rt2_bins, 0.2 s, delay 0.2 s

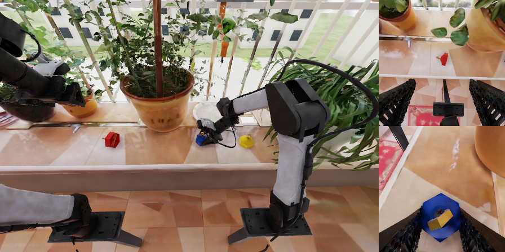R 342 -94 31, -8 69 -72, 99 16 4, 56. L 275 361 304, 44 1 -90, 1 -100 -1, 94. Camera -89 -15 568, 70 -2 -72, -2 -100 1

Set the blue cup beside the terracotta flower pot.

0 128 128 129 127 127 129 215 128 128 128 128 128 128 0
